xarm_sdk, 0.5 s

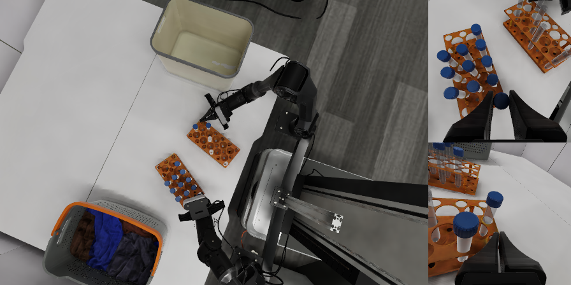R 384 -178 71, 62 67 -40, 78 -55 28, 0. L 272 114 145, 39 -46 -80, -77 -64 -1, 20. Camera 270 8 1033, 3 -12 -99, -92 -39 1
right.set_servo_cartesian([384.3, -177.9, 70.9, 144.6, -60.6, 86.5])
right.set_gripper_position(0)
left.set_servo_cartesian([271.8, 114.4, 144.5, -179.5, -37.2, -50.6])
left.set_gripper_position(172)

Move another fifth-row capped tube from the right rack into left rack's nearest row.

right.set_servo_cartesian([379.6, -179.9, 61.1, 148.1, -59.6, 83.2])
left.set_servo_cartesian([271.1, 114.5, 104.5, -179.4, -36.9, -50.7])
left.set_gripper_position(68)
